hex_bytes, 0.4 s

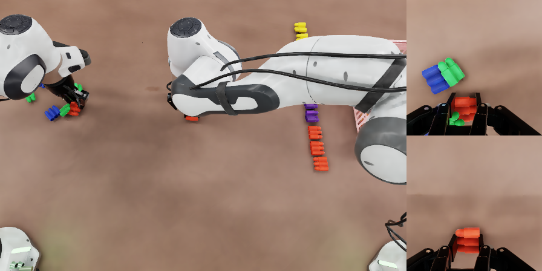R -34 877 434, 0 100 -9, 100 0 -2, 36. L -401 876 470, 0 100 0, 94 0 -35, 36. Camera 892, 0 93 38, 100 0 0

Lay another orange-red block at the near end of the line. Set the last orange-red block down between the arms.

7F3805787800800800FFD82B8817D8800800800FE1
